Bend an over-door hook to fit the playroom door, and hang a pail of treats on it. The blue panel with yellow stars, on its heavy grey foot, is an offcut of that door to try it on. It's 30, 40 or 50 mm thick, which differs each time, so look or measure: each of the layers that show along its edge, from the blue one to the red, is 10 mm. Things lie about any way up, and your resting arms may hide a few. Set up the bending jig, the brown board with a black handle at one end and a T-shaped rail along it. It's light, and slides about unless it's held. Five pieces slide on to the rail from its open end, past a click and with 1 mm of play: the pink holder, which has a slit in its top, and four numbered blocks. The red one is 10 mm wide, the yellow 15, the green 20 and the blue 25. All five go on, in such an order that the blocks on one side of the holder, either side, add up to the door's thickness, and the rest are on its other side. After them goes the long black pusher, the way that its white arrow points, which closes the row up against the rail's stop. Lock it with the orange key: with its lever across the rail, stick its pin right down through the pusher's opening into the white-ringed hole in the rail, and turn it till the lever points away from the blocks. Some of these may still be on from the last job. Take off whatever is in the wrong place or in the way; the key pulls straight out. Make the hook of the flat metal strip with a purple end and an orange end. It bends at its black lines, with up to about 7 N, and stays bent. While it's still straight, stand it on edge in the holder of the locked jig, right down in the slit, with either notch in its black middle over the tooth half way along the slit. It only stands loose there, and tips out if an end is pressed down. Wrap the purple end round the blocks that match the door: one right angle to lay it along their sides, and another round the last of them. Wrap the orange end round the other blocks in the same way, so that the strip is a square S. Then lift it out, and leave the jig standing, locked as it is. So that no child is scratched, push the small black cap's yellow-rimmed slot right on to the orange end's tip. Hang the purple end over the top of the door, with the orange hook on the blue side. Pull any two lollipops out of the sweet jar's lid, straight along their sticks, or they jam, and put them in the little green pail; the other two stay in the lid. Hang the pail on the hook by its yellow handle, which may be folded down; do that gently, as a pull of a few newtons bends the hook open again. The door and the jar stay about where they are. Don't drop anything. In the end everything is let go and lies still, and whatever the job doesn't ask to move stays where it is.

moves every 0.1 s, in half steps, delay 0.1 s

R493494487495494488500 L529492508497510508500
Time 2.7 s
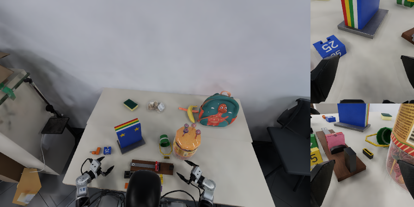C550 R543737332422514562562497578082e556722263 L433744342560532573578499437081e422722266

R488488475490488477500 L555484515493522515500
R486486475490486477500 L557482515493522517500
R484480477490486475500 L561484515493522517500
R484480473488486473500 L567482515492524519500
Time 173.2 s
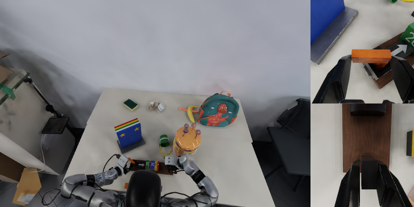C550 R529749334459591504510501599014e565701291 L468742341549553569583497444047e412688297

L497500492498454498500e505542510
L497500490500454498490e509550511
L499498490500456500504
L499498490500458502500
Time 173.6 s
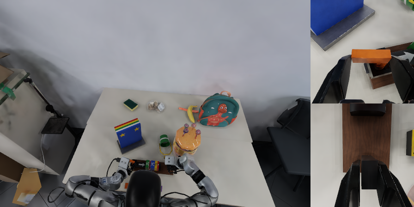C550 R529749334459591504511501599014e565701291 L467742341530553579594496467047e414695299

L499500490500458500500
L499500490500458500490
L499498492500472498490
L500498494500488500504
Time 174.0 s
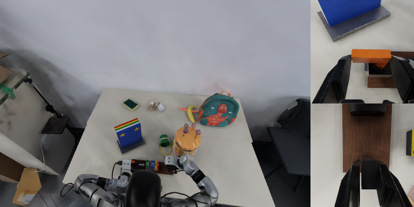C550 R529749334459591504511501599014e565701291 L467742340509553584600498491047e419704303

L500498494
L501498494
L501498494500500498490
L501500494500500498504
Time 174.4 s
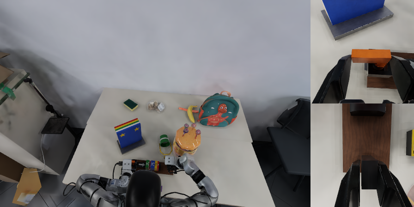C550 R529749334459591504511501599014e565701291 L467742340506553585600498494047e420705304

L502500496
L502500496
L502500496498500498490
R496500498
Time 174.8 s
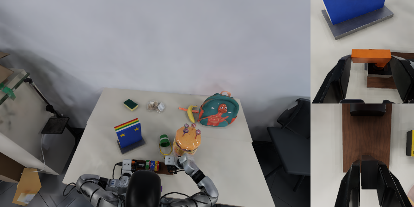C550 R529749334459591504510501599014e565701291 L467742340506553585600497495047e420706304

L502500498500502500504
hold
hold
R496500500500500502525 L502500500500502500521
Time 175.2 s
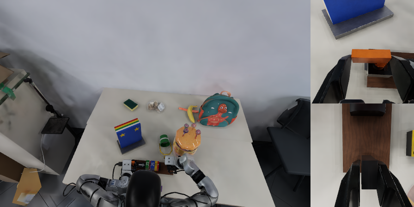C550 R529749334459591504510501599014e565701291 L467742339506553585600497495047e420706304

R496500500500500502525 L502500500500500500521
R496498496498498502519 L500500500500500500514
R494496497
R496498498
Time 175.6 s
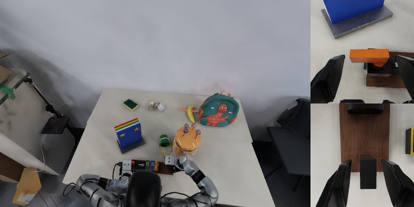C550 R529750334459591504512500599037e565701291 L467742339506553585600497495067e420706304

R496498500
hold
hold
hold
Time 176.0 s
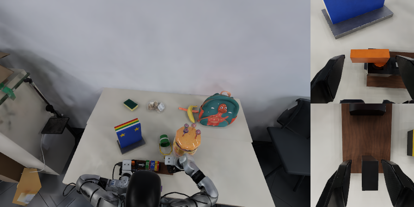C550 R529749334459591504511501599037e566701291 L467742339506553585600497495067e419706303

R510470499500500502500 L498484476
R518440497 L496468450
R489430493503500516500 L498474456
R451438492504498530500 L503480482
R443456491503498532500 L502488502
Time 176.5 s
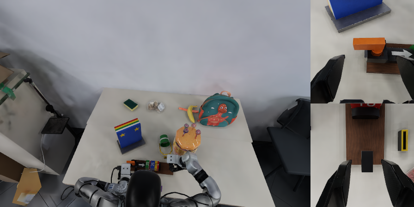C550 R527740333452588504510501599037e567698289 L467738333506553584600497494067e418707301

R444478475502498528500 L500496500
R442498457502500528500
R441506447502498528500
R447510444504498524508 Le497508488
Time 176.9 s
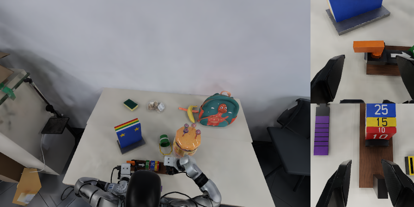C550 R518739327438579504510503599037e568701285 L467738333506553585600497494067e418707300

R453516442504498520508 Le497510486
R457522439503498518505
R466516457503498514500 L504498502
R473512462505498510507
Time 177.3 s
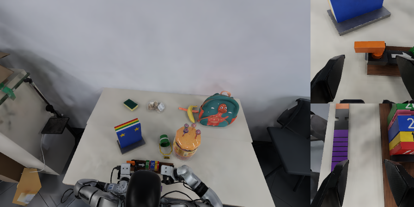C550 R511743317430571504510503599045e568705278 L467738333506552585600497495067e418708299

R477514466505498508507
R479516464503498508505
R481512469501498508500
R484512471500498506500 Le497508486
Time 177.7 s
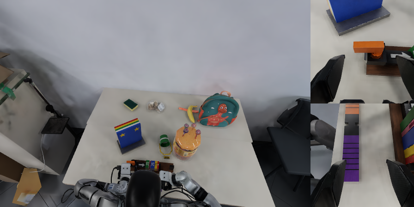C550 R508745313427569506510502600052e568706274 L467738333506553585600497495067e418708299

R486510473 Le497510486
R486510475500498504500
R486508477 L500496504
R486510477498498504500
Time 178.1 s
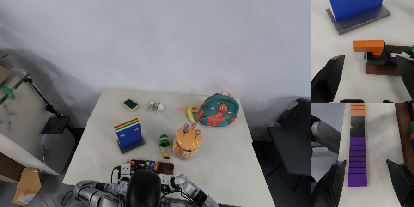C550 R506746310426567507510501600052e568707271 L467738333506553585600497494067e418709297

R488510475
R490508479
R493504485
R495502488
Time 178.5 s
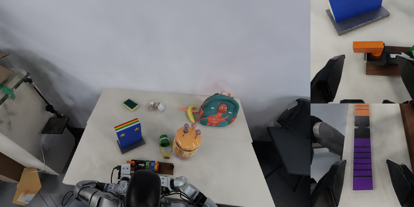C550 R505747308425566507509501600052e568707270 L467738333506553585600497494067e418709297

R495502488
R495502488
R495502490
R498500494
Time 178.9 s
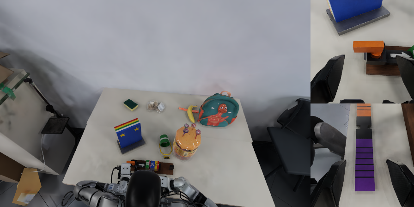C550 R505747307425566506509501600052e568708270 L467738333506553585600497495067e418709297

hold
hold
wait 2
R488512501498500502500
R478520504
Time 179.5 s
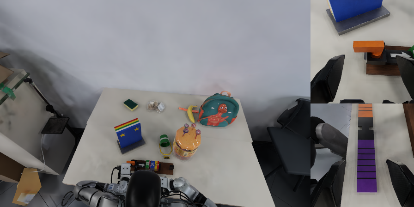C550 R504748307424565505508502600052e567709270 L467738333506553585600497495067e418709297

R474526504
R486520503
R488518501
R488516503
